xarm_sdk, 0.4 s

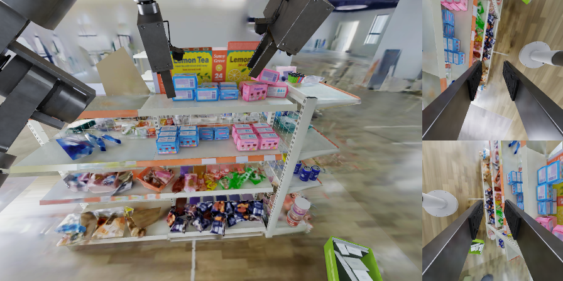R 522 -110 648, 35 37 -86, 93 -2 37, 31. L 525 112 594, 27 -6 -96, -94 -25 -24, 31. Base. Head 0 33. Camera 55 0 732, 84 0 -55, 0 -100 0
right.set_servo_cartesian([522.4, -110.2, 648.4, 156.6, -20.3, 97.5])
right.set_gripper_position(280)
left.set_servo_cartesian([524.6, 111.8, 593.7, -165.8, -6.9, -76.7])
left.set_gripper_position(284)
base.move(0.0, 0.0, 0.0)
head.move(0.0, 33.0)

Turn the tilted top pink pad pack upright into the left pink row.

right.set_servo_cartesian([522.4, -110.2, 648.4, 156.6, -20.4, 97.6])
right.set_gripper_position(275)
left.set_servo_cartesian([524.7, 111.5, 593.7, -165.7, -6.9, -76.8])
left.set_gripper_position(274)
base.move(8.5, -5.3, 0.1)
